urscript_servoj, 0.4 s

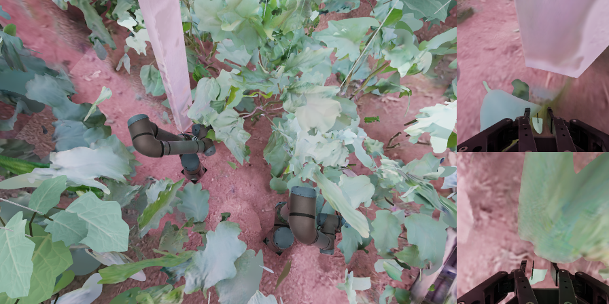R joints 30 -90 145 -145 -91 2, 275 -593 12, -1 -3 -100, 88 47 -2, 43. L joints 61 -116 151 -101 -67 41, 225 516 62, -14 52 -85, 96 27 1, 30. Camera -280 -187 1758, 29 24 -92, 64 -77 0
servoj([0.5228, -1.5736, 2.5279, -2.5369, -1.5923, 0.0403]) # right
rq_move(131) # right
servoj([1.0673, -2.0232, 2.6349, -1.7613, -1.1680, 0.7164]) # left
rq_move(168) # left

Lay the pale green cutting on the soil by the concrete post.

servoj([0.5218, -1.5605, 2.5350, -2.5565, -1.5921, 0.0416]) # right
rq_move(132) # right
